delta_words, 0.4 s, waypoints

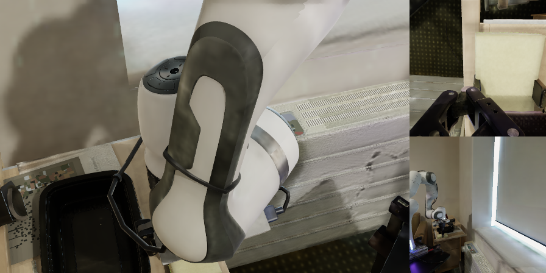R -25 672 409, 1 100 0, -94 1 -33, 59. Camera 647, 0 72 69, 100 0 0

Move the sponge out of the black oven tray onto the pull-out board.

R left 7 down 2 away 4 tipaway 0 close 41
